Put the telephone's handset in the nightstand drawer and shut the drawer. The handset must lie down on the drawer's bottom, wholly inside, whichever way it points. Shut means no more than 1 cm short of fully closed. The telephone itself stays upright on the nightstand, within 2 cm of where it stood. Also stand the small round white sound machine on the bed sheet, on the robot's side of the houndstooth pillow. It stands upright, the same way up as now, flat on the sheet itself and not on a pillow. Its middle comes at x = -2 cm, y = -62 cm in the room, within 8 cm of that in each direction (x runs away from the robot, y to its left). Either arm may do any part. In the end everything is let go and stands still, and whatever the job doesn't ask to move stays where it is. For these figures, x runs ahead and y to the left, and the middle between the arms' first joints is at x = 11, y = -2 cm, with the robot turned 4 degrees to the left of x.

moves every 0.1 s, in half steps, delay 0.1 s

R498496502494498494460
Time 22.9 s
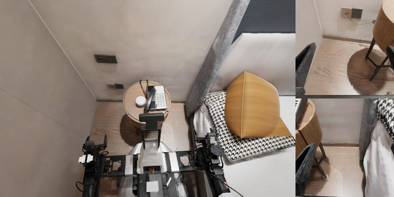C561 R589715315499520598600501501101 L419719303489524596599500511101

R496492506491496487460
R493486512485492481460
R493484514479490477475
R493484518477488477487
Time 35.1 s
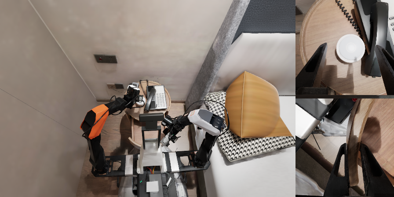C561 R532748302472592475429498570018 L484707374520568571597498475068

R503502488496496500490 L566528496496508502500
R503502488496496500490 L542520497498506502500
R503502488496496500490 L532516496
R505502488496496500490 L530514496500504500500
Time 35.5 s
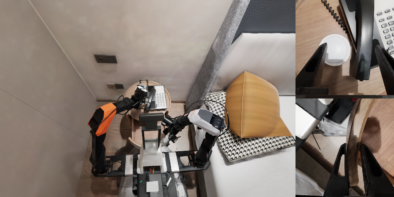C561 R532748302472592475429498570018 L494712374521570569596499471068

R503502488496496500490 L534514494
R503502488496496500490 L528514496498504502500
R505502488496496500490 L524510498
R503502488496496500490 L518506497
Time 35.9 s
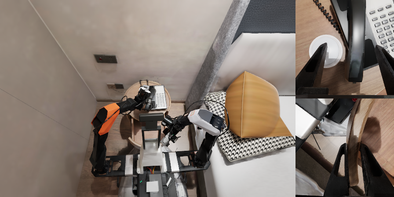C561 R532748302472592475429498570018 L499714373523570568595499469068

R503502488496496500490 L516508497498502500500
R503502488496496500490 L516508497
R503502488496496500490 L516508497500502502500
R503502488496496500490 L514508497
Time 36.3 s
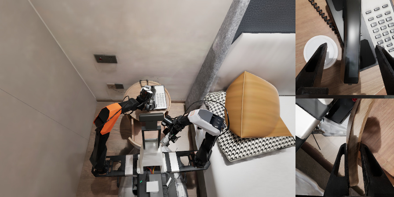C561 R532748302472592475429498570018 L502716373523570567595499468068

R503502488496496500490 L510504497
R505502488496496500490 L504502498
R503502488496496500490
R503502488496496500490
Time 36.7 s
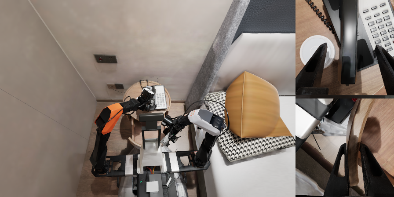C561 R532748302472592475429498570018 L503716373523570567595500467068

R503502488496496500490
R503502488496496500490
R503502488496496500490
R503502488496496500490
R505502488496496500523 L502506504498502500492
R505502488496496500523 L503510508496502500492
R506492496494502500519 L503516514496500502495
R503478514498508504500 L503520518496498502500
R511472523502518504500 L503522518496498502500
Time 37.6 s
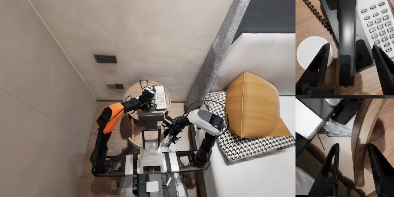C561 R534749300474592471428501569039 L505718374523572566594500467060

R518470525506526506500 L503522518494500502500
R521480515508530506500 L501520518
R524490508510530505500 L501518518496498502500
R526496504510528505500 L501520516
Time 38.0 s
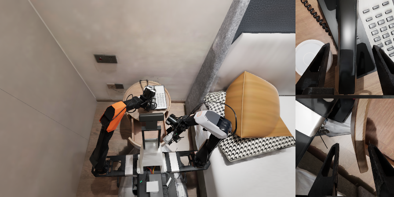C561 R537745302468592478440499580039 L506722377523574564594500467060

R526496502510528507500 L503522516496500502500
R528496502512532505500 L503530518
R526496502512530505500 L503534518496500502500
R516496501508518505500 L501528514
